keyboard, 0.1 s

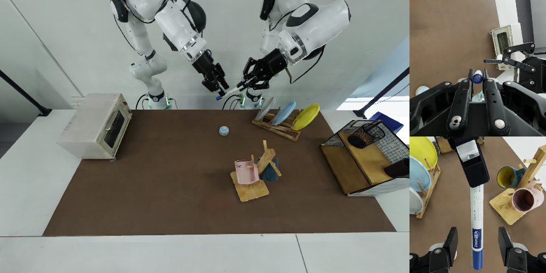R 86 391 532, 66 70 -28, -37 -1 -93, 50. L 146 357 510, -74 66 -10, -66 -71 24, 15. Camera 799, 1 80 60, 100 -1 0

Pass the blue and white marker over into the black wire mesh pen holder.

R> a6 r10 w2 L> d14 r4 s2 x15
